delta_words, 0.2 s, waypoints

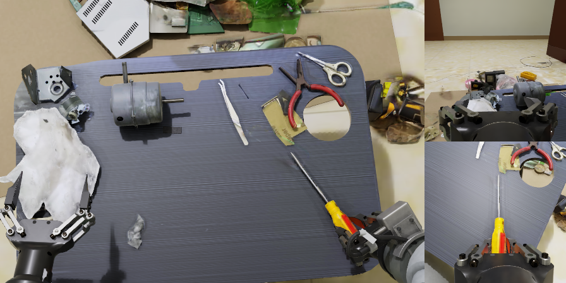R 211 1114 175, -24 90 35, 82 0 57, 25. L -237 1023 233, 6 30 95, 100 -3 -6, 97. Camera 1137, 0 96 27, 100 0 0

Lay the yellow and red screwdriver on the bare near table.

R right 2 down 6 tipaway 0 open 19
